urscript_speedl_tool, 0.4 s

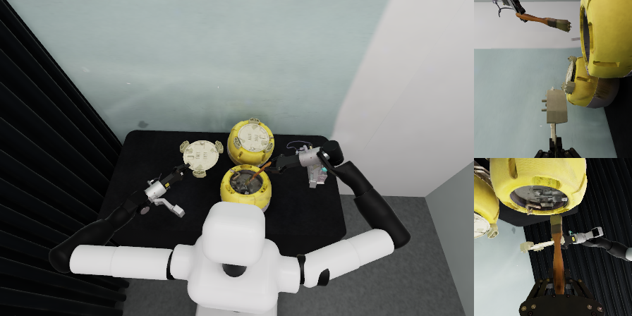R 124 967 567, -85 53 8, -21 -18 -96, 18. L -208 1058 628, 74 -5 67, 4 100 4, 4. Camera 1346, 0 85 53, 100 0 0

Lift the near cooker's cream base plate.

speedl(in_tool([0.073, -0.037, -0.017, 0.18, -0.35, 0.69]), a=5) # right
rq_move(254) # right
speedl(in_tool([0.000, 0.000, 0.000, 0.00, 0.00, 0.00]), a=5) # left
rq_move(255) # left
